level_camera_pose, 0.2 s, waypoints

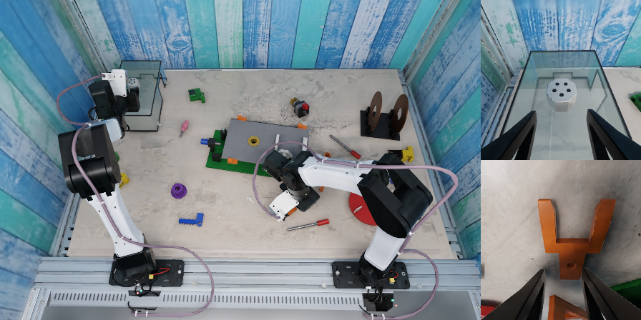R 171 934 393, 22 97 14, -62 2 79, 36. L -380 819 735, 2 38 93, 100 0 -2, 49. Camera 949, -1 87 49, 100 2 0
R543734348522597514438502579036 L405705434502538593600500498049

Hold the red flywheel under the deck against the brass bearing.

R544725347525596514440505580036
